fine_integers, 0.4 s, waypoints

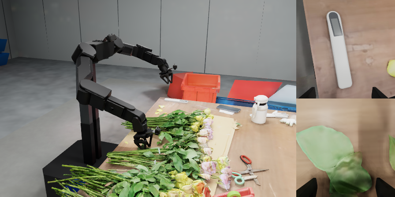R 516 -474 17, 27 -1 -96, -5 -100 0, 64. L 418 323 147, 46 -24 -85, -18 -97 17, 59. Camera 973 -1739 788, -31 89 -34, 94 33 0
51645,-47354,1740,31061,-816,4219,6402,41840,32299,14684,28281,-1937,7335,5883

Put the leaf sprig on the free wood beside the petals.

51487,-47644,1351,30977,-754,4078,6619,41876,32303,14718,28252,-1961,7277,5960
